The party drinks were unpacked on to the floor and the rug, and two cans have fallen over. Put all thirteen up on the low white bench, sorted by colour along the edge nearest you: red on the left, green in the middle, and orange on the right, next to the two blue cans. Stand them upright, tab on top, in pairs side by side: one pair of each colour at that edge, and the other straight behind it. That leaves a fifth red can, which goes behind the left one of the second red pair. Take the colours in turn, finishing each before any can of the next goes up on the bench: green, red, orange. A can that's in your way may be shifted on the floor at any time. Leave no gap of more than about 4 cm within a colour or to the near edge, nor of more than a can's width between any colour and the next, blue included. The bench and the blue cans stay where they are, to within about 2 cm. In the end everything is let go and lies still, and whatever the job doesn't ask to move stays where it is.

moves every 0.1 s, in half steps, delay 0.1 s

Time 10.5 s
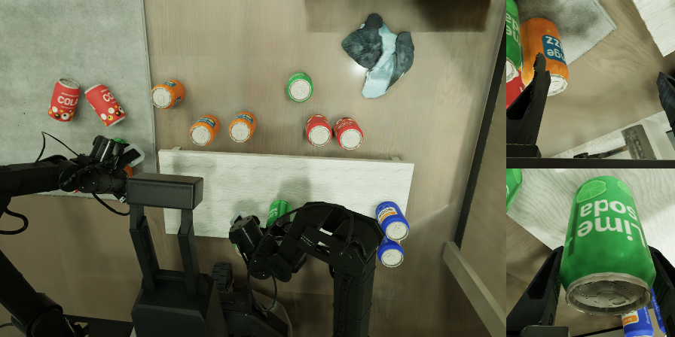C612 R496709131515599495556496583066 L391713157497589455581476446086

R498528404490486502490 L385548557498454542500
R498532452496492502490 L416540538497468530500
R503532482 L445528527499480520500
R504518498 L476514511498490508500
R502506498 L490508504
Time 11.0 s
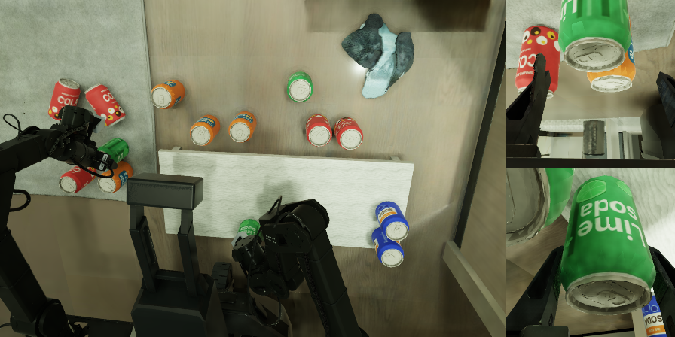C612 R495716116515599492550500587066 L371720167487587452596499472086

hold
hold
hold
hold
hold
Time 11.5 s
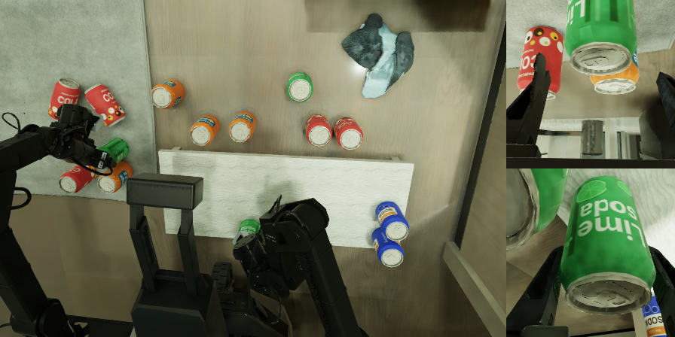C612 R496717116515599492551499586066 L370721168487586451596500474086

hold
hold
R500498498498500500523 L500516498
R500498498498500500523 L498532494
R498500502500500500518 L495554488
